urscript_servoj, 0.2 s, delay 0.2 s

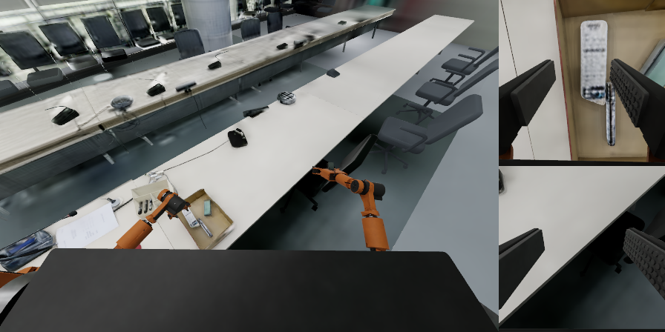R joints 112 -78 -85 -77 17 52 -8, 625 -395 297, 76 1 -65, -2 -100 -3, 73. L joints -90 -84 119 -90 6 82 -70, 426 385 127, 17 13 -98, 64 -77 1, 54. Torso joints 240. Base. Camera 58 0 1043, 61 0 -79, 1 -100 0
servoj([1.9588, -1.3547, -1.4897, -1.3469, 0.3027, 0.9054, -0.1322]) # right
rq_move(0) # right
servoj([-1.5646, -1.4625, 2.0721, -1.5687, 0.1059, 1.4298, -1.2154]) # left
rq_move(64) # left
set_torso([0.240])
set_base([0.000, 0.000, 0.0000])

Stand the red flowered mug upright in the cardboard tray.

servoj([-1.4758, -1.3870, 2.0191, -1.6788, 0.0811, 1.4426, -1.2001]) # left
rq_move(69) # left
